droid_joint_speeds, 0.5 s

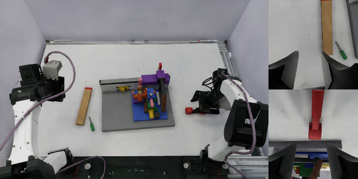R joints -10 91 57 -54 -10 83, 272 -290 66, 7 17 -98, -100 6 -6, 58. L joints 13 63 63 -52 14 18, 267 338 205, 63 -10 -77, -17 -99 -1, 44. Camera -168 9 954, 52 0 -86, -1 -100 0

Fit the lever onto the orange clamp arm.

[0.01, 0.00, 0.00, 0.00, 0.01, 0.01, 0.34, 0.00, 0.00, 0.00, 0.00, 0.00, 0.00, 0.50]
